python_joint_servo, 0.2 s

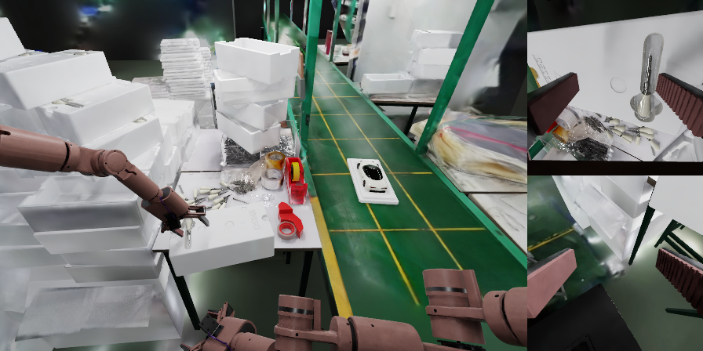R joints -56 110 25 -72 -1 52 35, 313 160 85, 40 62 -67, 84 -55 0, 81. L joints -13 59 50 -71 31 -29 -28, 576 210 143, 21 -34 -92, -14 92 -37, 81. Torso joints 162. Base. Camera 58 -2 752, 79 0 -61, 0 -100 0
right.servo_j([-0.973, 1.924, 0.438, -1.248, -0.012, 0.912, 0.614])
right.gripper.move(0.081)
left.servo_j([-0.222, 1.023, 0.874, -1.242, 0.544, -0.513, -0.481])
left.gripper.move(0.081)
torso.move(0.162)
base.move(0.000, 0.000, 0.000)

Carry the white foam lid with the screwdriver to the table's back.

base.move(0.009, 0.002, 0.001)
